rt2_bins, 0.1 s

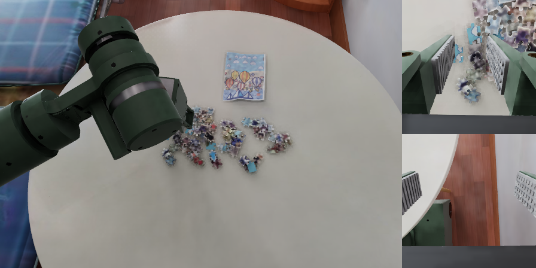R 321 -433 131, 32 1 -95, -2 -100 -2, 85. L 549 78 40, 23 -1 -97, -3 -100 0, 32. Camera 279 -48 604, 41 10 -91, 12 -99 -6

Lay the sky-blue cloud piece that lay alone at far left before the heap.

0 128 128 128 128 128 128 0 127 129 128 128 128 128 151
